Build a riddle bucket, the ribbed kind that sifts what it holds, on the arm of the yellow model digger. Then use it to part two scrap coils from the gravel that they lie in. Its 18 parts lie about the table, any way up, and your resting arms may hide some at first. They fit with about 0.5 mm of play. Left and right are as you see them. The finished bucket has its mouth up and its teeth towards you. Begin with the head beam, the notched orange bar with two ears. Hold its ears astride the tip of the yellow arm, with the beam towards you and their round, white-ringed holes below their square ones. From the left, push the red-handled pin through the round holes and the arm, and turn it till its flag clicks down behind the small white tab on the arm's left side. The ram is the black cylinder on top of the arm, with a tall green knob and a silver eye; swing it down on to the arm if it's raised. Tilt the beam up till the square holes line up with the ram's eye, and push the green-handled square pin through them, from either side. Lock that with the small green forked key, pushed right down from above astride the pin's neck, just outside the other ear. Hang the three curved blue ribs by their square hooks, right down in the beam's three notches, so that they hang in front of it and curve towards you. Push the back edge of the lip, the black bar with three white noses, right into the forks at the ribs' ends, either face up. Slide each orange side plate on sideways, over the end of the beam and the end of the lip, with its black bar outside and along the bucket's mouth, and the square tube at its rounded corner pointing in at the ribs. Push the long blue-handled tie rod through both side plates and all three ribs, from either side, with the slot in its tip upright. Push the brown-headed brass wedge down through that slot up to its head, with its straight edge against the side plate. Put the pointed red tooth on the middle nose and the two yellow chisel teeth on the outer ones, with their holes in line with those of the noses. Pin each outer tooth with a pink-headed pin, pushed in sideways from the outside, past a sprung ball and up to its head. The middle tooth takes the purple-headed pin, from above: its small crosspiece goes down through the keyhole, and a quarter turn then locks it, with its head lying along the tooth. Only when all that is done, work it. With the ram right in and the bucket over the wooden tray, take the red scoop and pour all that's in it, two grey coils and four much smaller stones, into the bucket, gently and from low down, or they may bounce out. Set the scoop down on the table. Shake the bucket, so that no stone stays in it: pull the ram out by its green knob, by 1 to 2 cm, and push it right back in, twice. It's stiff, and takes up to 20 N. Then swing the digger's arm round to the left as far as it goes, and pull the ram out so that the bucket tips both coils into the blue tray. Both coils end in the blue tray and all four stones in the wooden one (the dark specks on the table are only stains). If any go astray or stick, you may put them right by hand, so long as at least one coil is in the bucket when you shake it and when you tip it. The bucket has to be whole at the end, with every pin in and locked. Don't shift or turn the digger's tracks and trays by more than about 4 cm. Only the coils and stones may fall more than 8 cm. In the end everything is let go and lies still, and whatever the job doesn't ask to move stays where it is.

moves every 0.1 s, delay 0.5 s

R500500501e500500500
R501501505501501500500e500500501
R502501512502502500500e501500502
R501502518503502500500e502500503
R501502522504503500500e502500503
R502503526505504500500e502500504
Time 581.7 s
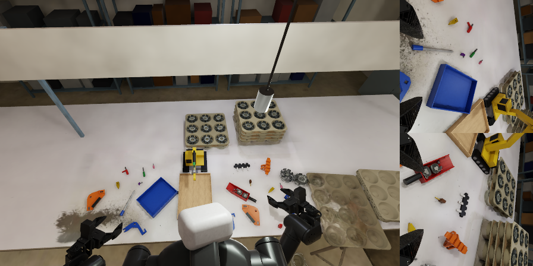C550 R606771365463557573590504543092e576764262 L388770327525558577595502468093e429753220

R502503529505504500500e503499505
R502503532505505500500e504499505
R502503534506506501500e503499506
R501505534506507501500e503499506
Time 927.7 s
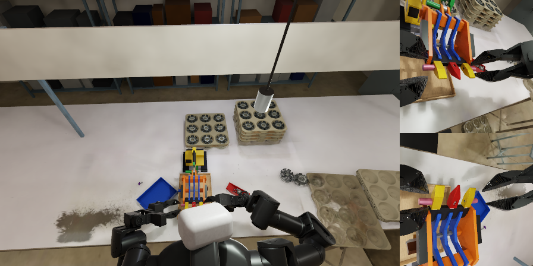C550 R506758340431570517500476597023e620729292 L474753336568561541504552415028e419758236

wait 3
R507495499e506493496
R518484496e516480489
R521480496e518476488
R512488500e509486494
R504496501
hold
hold
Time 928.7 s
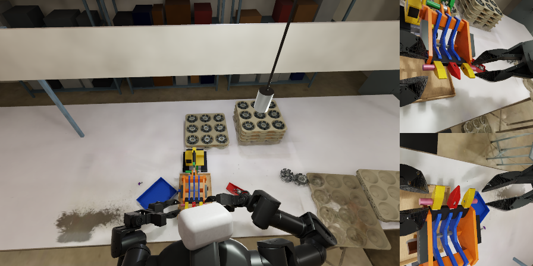C550 R508756339430570516499477597023e621728291 L474753336568561541504552415028e419758236

hold
hold
L497504504499500501500e498500504
L489513514498498501500e494500509
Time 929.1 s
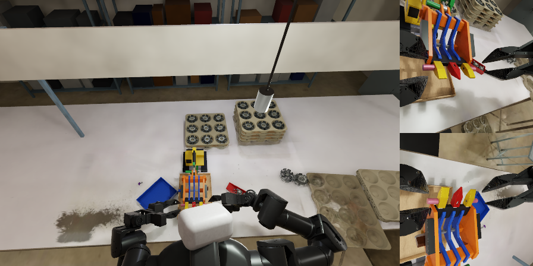C550 R512752339431570517500476597023e625723288 L474753336568561541504552415028e419758237

L477525528496496502500e488500516
L465534538494494502500e483499523
L454537546493492502500e481497527
L446537548493491503500e480496529
L443533547494490503500e480494528
L446526541496490502500e482493524
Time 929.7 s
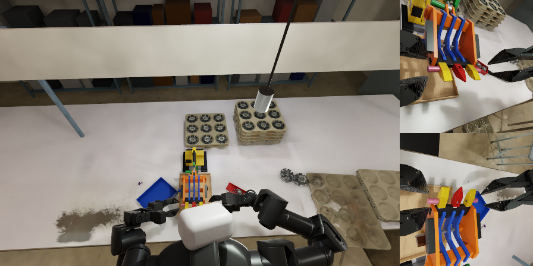C550 R512752339431570517500476597023e625722288 L471757340567562540505550414028e417758239

L454518532497492501500e486494519
L470510520498495500500e491496512
L486503509e496498506
L496500503
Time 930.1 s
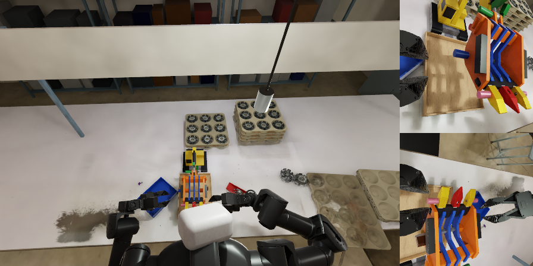C550 R512752339431570517500476597023e625722288 L453771357561568541513542410028e411757248

L499499501
hold
hold
hold
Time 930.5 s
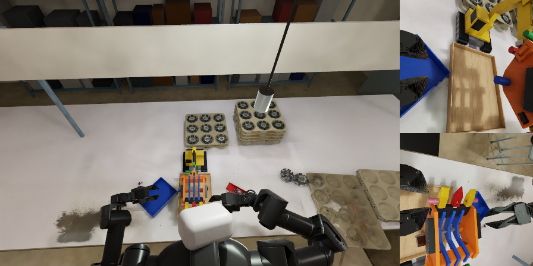C550 R512752339431570517500476597023e625722288 L438778367556570544522539410028e406755255

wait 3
L497500502e500500502
L491504507499498500500e499500505
L482510513497495499500e499500510
L473516519496493498500e499500515
L467520523495492497500e499499519
L462522525494491496500e499498522
L458524525494490495500e498497525
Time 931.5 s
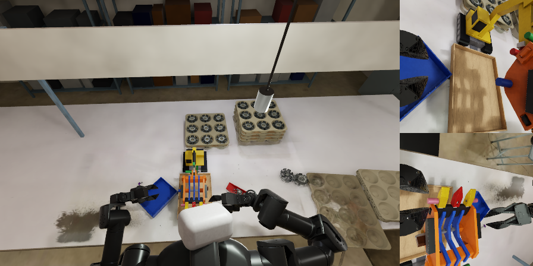C550 R512752339431570517500476597023e625722288 L437778368556570544522539410028e405755256

L457525524494489494500e498496526
L456525523494488493500e498495528
L458523521494489492500e498493529
L462522518494489491500e498492529
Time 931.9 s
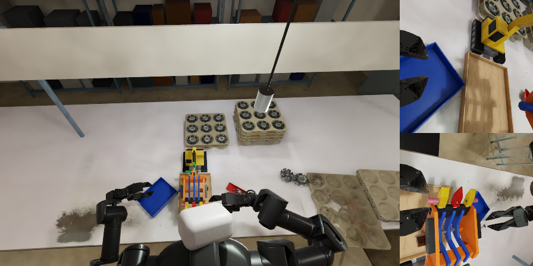C550 R512752339431570517500476597023e625722288 L425785375554571545532533411028e405754262

L466520515494489491500e498491528
L471519512494490491500e498490525
L476516510495491492500e498490523
L482514507496493493500e499491520
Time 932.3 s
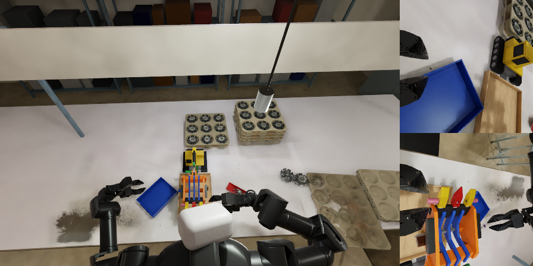C550 R512752339431570517500476597023e625722288 L408794384554570548547522415028e404753272

L488511505497494494500e499492516
L492508503497495495500e499494511
L495505501498497497500e499496507
L498503500e500498504
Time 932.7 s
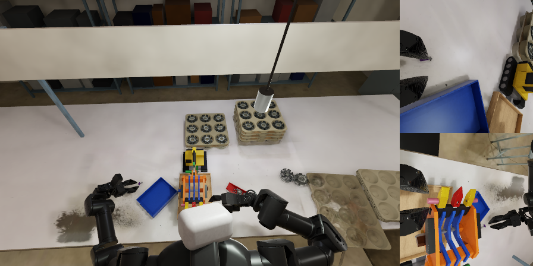C550 R512752339431570517500476597023e625722288 L395802389555567550561509421028e403749282

hold
hold
hold
hold
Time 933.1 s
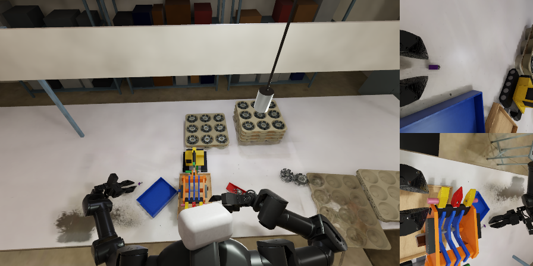C550 R512752339431570517500476597023e625722288 L391806391556564552567501426028e403747287

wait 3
L504504503
L508507506
L509508505500500499500
L508508505
L507508506
L507506505
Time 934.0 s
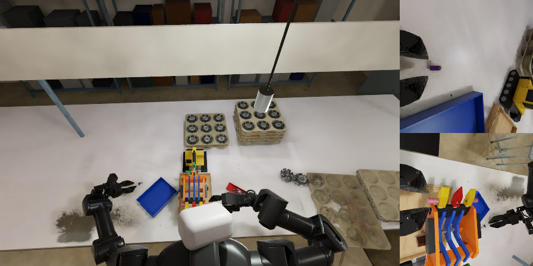C550 R512752339431570517500476597023e625722288 L390807391556564552568500426028e403747288

L505504503
L503504502
L502503502
L501501501
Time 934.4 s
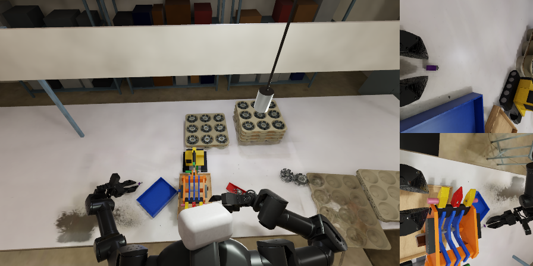C550 R512752339431570517500476597023e625722288 L393810393557564552568500426028e404746290

L501500500500500500473
L501500500500500500473
L500501499500500500481
L500502499500500500492
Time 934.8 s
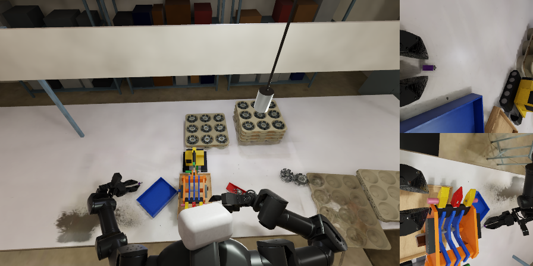C550 R512752339431570517500476597023e625722288 L395811394557564552568500426028e405746292

L500502499500500500492
L499502499500500500492
L499496499
L499490499
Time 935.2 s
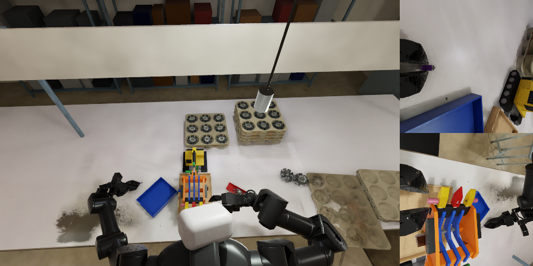C550 R512752339431570517500476597023e625722288 L395811395557563552568500426010e405746292

L499486500
L499486500
L499485499
L499485499
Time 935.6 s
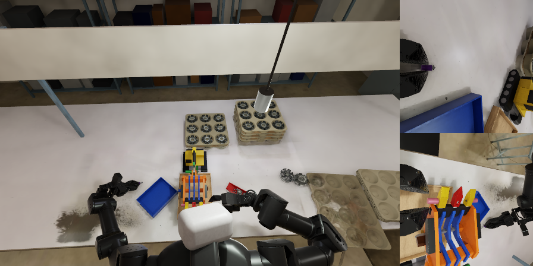C550 R512752339431570517500476597023e625722288 L395811395557563552567500426010e405746292

L499490499
L499497499
hold
hold
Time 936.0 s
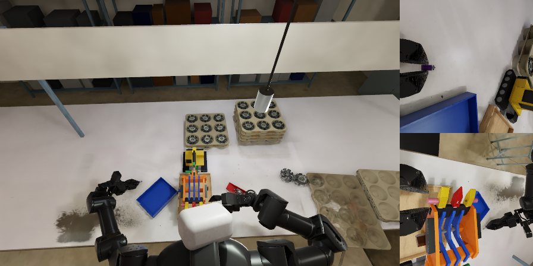C550 R512752339431570517500476597023e625722288 L395806395557563552567500426010e405747290

hold
R505501510500503500500e500500500
R521504534499509500500e502498496
R541507560498517500500e504496492
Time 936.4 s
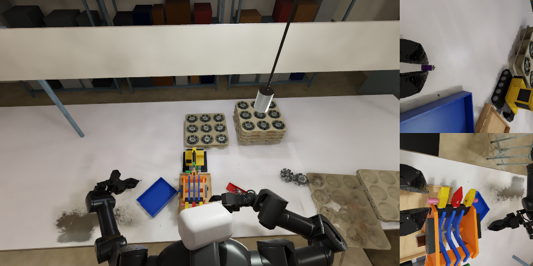C550 R512752339431570517500476597023e625722288 L395803395557563552567501426010e405748289

R557510572498521500500e505495490
R559509564499519500500e505495490
R545507542499513500500e504496492
R520504517499506500500e502498497
R505501504
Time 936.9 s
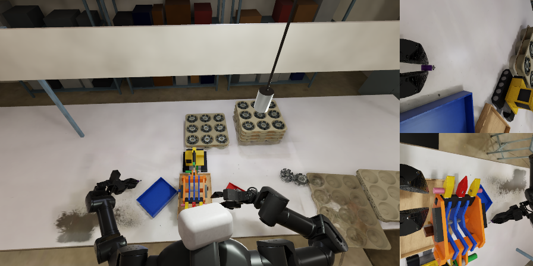C550 R517753348432570522508477597023e626722287 L395803394557563552567500426010e404748289

hold
hold
hold
hold
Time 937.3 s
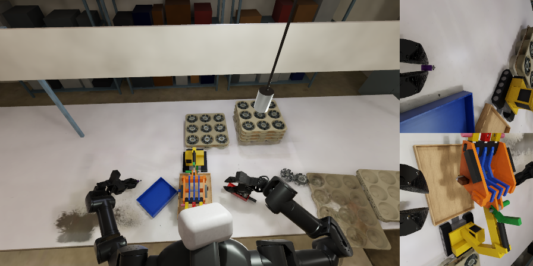C550 R535756369438570535529478593023e627720284 L395803394557563552567500426010e404748289

L503497503e500499503
L513491510500502498492e502497508
L528480521501505497492e504494515
L542469530502507496492e506491522
L556460536503509495492e509489527
L566450539503511495492e511484532
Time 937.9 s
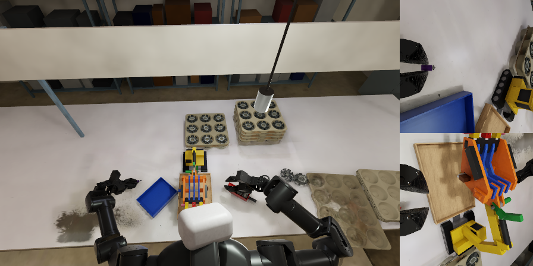C550 R536756370439570536529478593023e627720284 L395803394557563552568500426010e405747289

L575441538503513496492e513479536
L581433535503515497492e514474539
L586428528502516498492e515468540
L586425520501517500492e516463540
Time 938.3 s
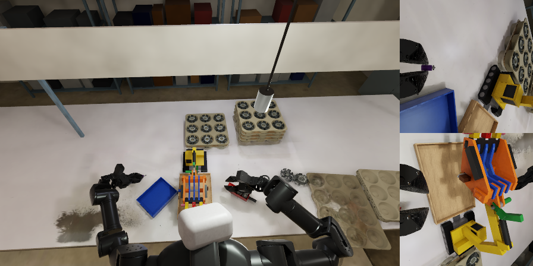C550 R536756370439570536529478593023e627720284 L406795403563560549563498422010e406744295

L585425511501517502492e517458538
L581428502500516505492e517454535
L574433493499515508492e517450531
L566438486499514510492e517447527
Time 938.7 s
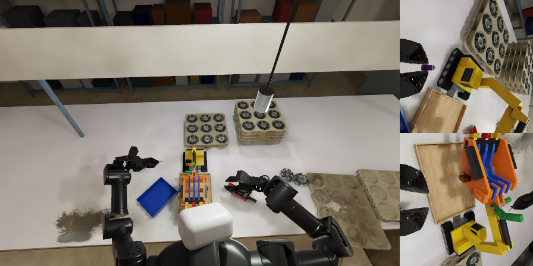C550 R536756370439570536529479593023e627720284 L435772417575554539549496413010e410736309

L555446481498512512492e516446522
L544454478498510515492e516445517
L533461477498507516492e515446512
L523467477498504516492e513449507
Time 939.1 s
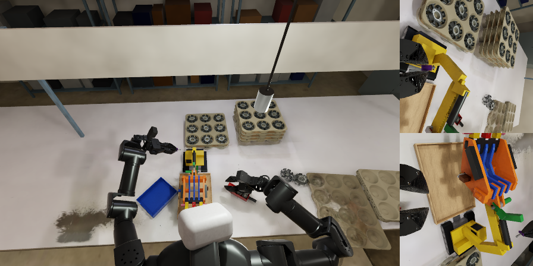C550 R536756370439570536529479593023e627720284 L467744421580556521529495405010e416720323

L513473479498502516492e512452503
L506477482499500515492e511456500
L501480485499498514492e510461498
L497483488499497512492e509467497
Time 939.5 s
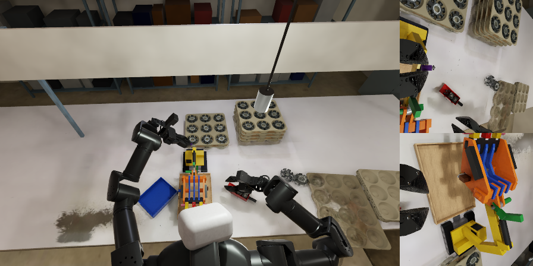C550 R536756370439570536529479593023e627720284 L488724414572569507516493401010e422699331

L496487491500497510492e507473496
L495491494500498508492e505480496
L497494496500499505492e503488498
L500497498e502495499
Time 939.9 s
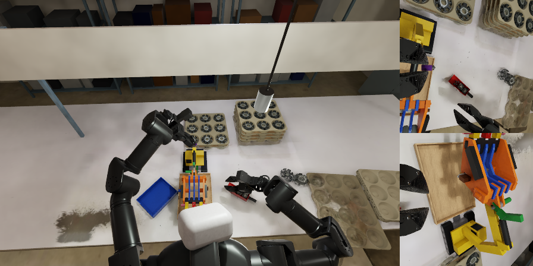C550 R536756370439570536529479593023e627720284 L493713406557582503516492402010e426682332

hold
hold
hold
hold
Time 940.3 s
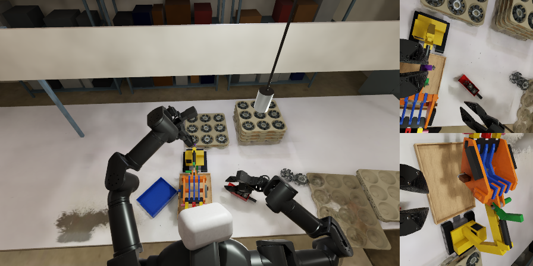C550 R536756370439570536529479593023e627720284 L491709402547588503521493402010e428672331

hold
L506505492499502502492e502499500
L519520471496507508492e510498501
L530541445491514517492e520495502
L530559420487519525492e529493503
L513569408485519531492e532493502
L491568407485517534492e531493500
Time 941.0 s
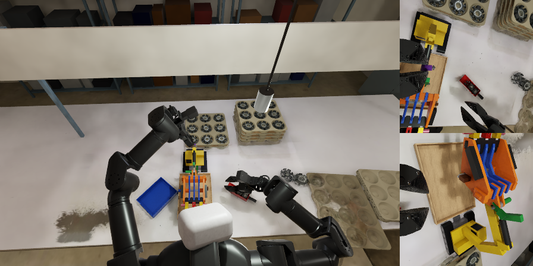C550 R536756370439570536529479593023e627720284 L491709401546589503521492403010e429671331

L472558417486514533492e528494499
L465542435489510527492e522495498
L472524461494505518492e513496498
L487509486498502508492e506498499
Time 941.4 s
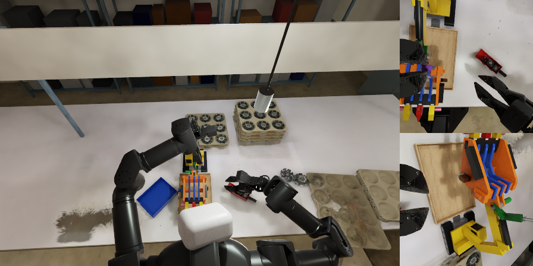C550 R536756370439570536529479593023e627720284 L502726377521596482506481402010e437669332

L497502498
hold
hold
hold
